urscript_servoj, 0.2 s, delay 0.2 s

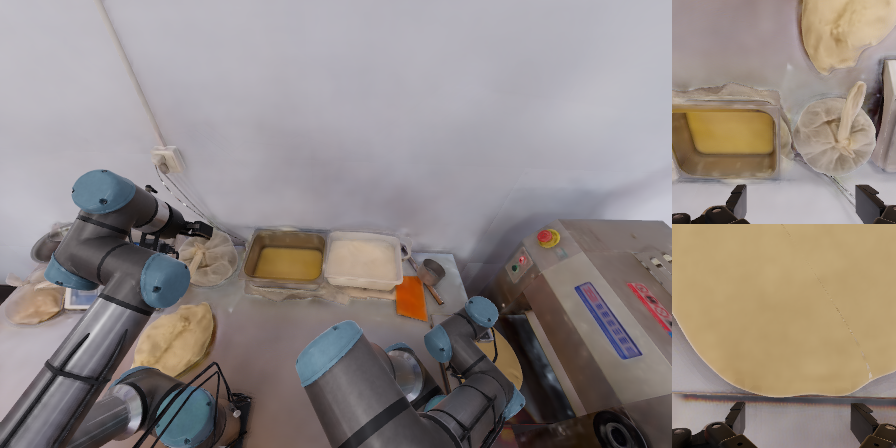R joints 33 -120 156 -126 -90 -150, 223 -400 38, 0 0 -100, -100 -6 0, 88. L joints 72 -127 112 -102 -82 -15, 369 360 419, 47 0 -88, 1 100 0, 88. Camera -122 -26 989, 70 0 -72, 3 -100 3
servoj([0.5695, -2.0915, 2.7277, -2.2067, -1.5693, -2.6258]) # right
rq_move(0) # right
servoj([1.2531, -2.2153, 1.9589, -1.7860, -1.4279, -0.2689]) # left
rq_move(0) # left

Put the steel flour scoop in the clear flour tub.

servoj([0.7483, -2.0313, 2.4441, -1.9372, -1.5656, -2.3522]) # right
